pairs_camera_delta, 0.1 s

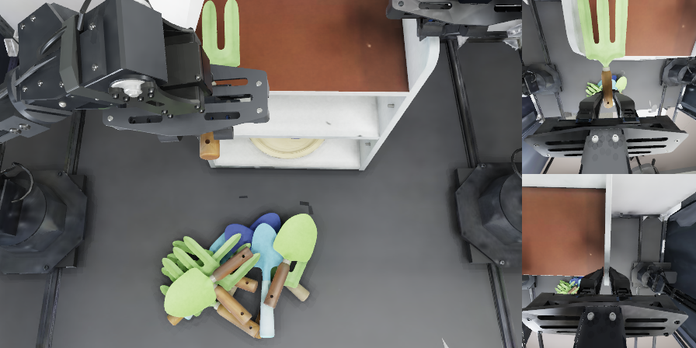R 200 -170 463, 3 -4 100, 100 2 -3, 11. L -58 -53 443, 10 10 99, 99 -4 -9, 20. Camera 791, -2 -31 -95

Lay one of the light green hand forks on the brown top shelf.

R: rotation rx=-0.1 ry=+0.1 rz=+0.0 grip=-11 | L: position x=+3 y=-33 z=+20 rotation rx=+0.0 ry=-2.5 rz=+0.5 grip=-20
